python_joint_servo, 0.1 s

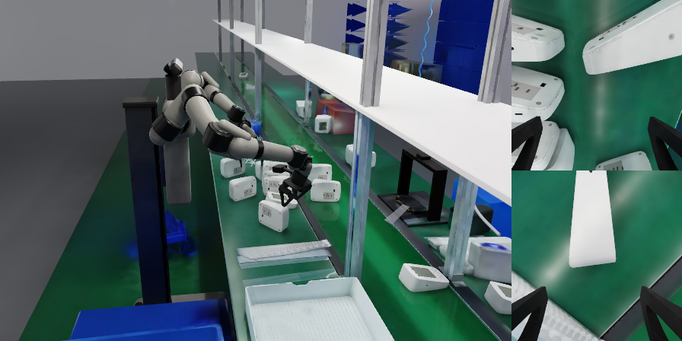R joints -47 63 -52 -95 -4 -27 -80, 401 -221 135, -23 25 -94, 73 68 0, 77. L joints -54 74 -74 -142 -7 59 -56, 304 190 140, 2 2 -100, -100 -3 -2, 90. Camera 73 -1745 820, 12 93 -34, 99 -13 0
right.servo_j([-0.823, 1.100, -0.899, -1.666, -0.076, -0.463, -1.400])
right.gripper.move(0.077)
left.servo_j([-0.939, 1.296, -1.295, -2.484, -0.121, 1.030, -0.986])
left.gripper.move(0.090)

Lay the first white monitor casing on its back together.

right.servo_j([-0.804, 1.100, -0.937, -1.713, -0.116, -0.424, -1.355])
right.gripper.move(0.071)
left.gripper.move(0.089)
